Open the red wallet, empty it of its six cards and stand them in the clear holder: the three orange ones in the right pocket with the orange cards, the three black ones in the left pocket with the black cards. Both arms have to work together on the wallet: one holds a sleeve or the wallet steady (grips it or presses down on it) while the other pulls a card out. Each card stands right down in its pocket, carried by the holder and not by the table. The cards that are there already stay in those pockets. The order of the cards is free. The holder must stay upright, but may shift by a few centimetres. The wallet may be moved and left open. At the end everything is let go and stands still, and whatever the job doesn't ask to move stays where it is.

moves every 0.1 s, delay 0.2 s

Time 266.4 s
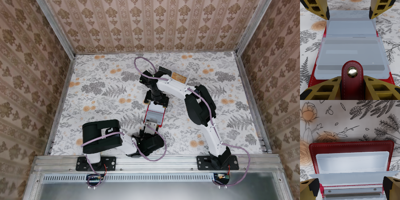C560 R500730374499600501597501475076 L495735347520541589597503476021

R499495474498499497500
R503497482498500497500
R504502489498501498500
R505506492498501497500
R505509492498501498500
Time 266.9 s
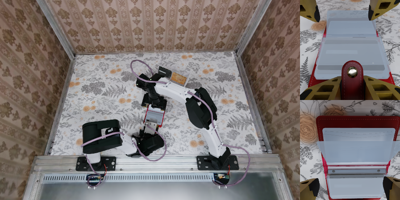C560 R497727367499600501598501478076 L495735347520541589597503476021

R502508493
R500508494
R497506495
R496504497
R497502498
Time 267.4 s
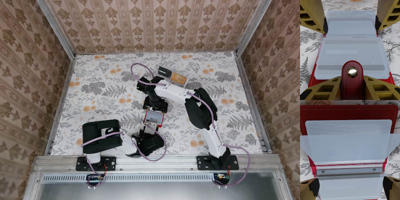C560 R499730364502600498597498477076 L495735347520541589597503476021

hold
hold
hold
hold
hold
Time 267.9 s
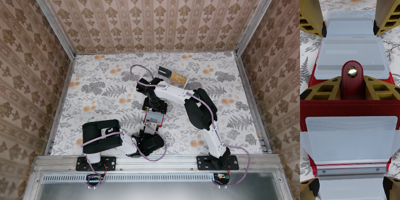C560 R498731363501600499597499477076 L495735347520541589597503476021

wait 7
R500504499501502502500
R500507497501504504500
R499507497501503503500
R496505499501502503500
R494505500
R496506498
R498505498501500501518
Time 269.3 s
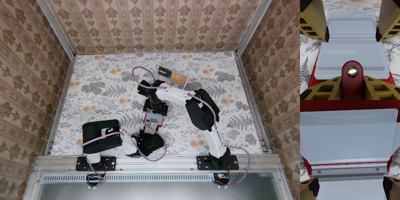C560 R499733362499600499597501474076 L495735347520541589597503476021

R498503500501500500518
R499502501500500500510
R498502502
R499502502
R499502502
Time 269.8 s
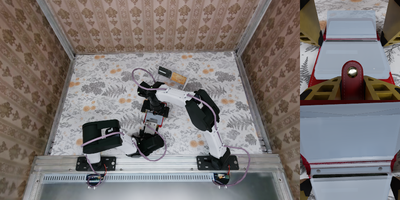C560 R498734361498600500597502474093 L495735347520541589597503476021

R499502502
R499502502
R500501504
R501501507
R502500509
R503500511
R502500510
R503501508
R503502507
R503503505
R503503505 L502500500
R503503505
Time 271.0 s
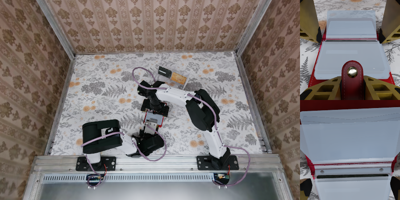C560 R498733362497600501596503474093 L495735347520541589597503476021

R503503505
R503503505 L502500499
R503503504 L502500499
R503505502 L502500499
R503507499
R503508497498500498500
R503508497498500498500
R503508497498500498500
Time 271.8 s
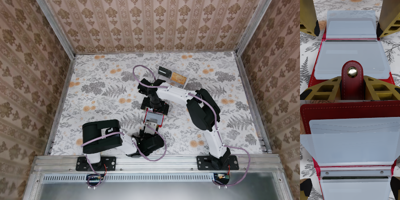C560 R498732364496600502597505474093 L495735347520541589597503476021

R503509497498500497500 L502500499
R504510498498500497500
R504510498498500498500
R504511498498499498500
R504511498498499498500
R504512499498499498500
R503512499498499498500
R503513499498500498500
R503514499498500498500
R503514499498500498500
R503513499
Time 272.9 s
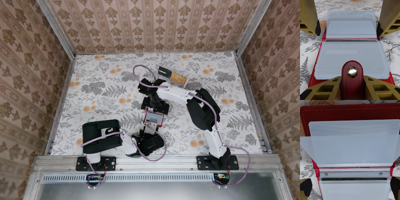C560 R498732364496600502597504475093 L495735347520541589597503476021

R503512499
R502512499
R502512498
R502512498
R502512498
R502512498
R502512498
R502511499
R502508499
R502505499
R502503499
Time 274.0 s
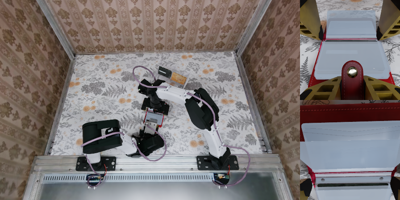C560 R499734364497600501597503475093 L495735347520541589597503476021

R502503499
R502503499
R502503499
R502503499
R502502499
R501502499
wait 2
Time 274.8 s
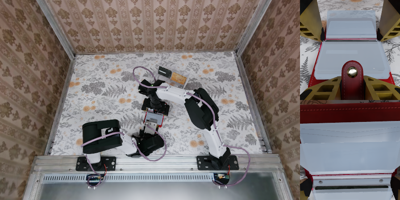C560 R499735364498600500597502475093 L495735347520541589597503476021

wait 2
R500501499500500499495
R500501499500500499495
R500501499500499500490
R500500499500499500490
R500499499500500500490
R500499499500500500490
